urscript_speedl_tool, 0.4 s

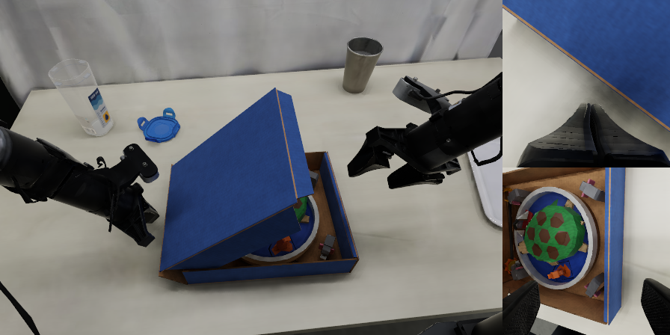R 185 383 295, -49 86 14, 87 49 6, 77. L -193 500 292, 30 92 24, 62 0 -78, 0. Camera 548, -1 78 63, 100 2 0

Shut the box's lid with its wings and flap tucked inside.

speedl(in_tool([0.000, 0.000, 0.000, 0.00, 0.00, 0.00]), a=5) # right
rq_move(56) # right
speedl(in_tool([0.031, 0.021, 0.004, -0.01, 0.00, 0.01]), a=5) # left
rq_move(255) # left
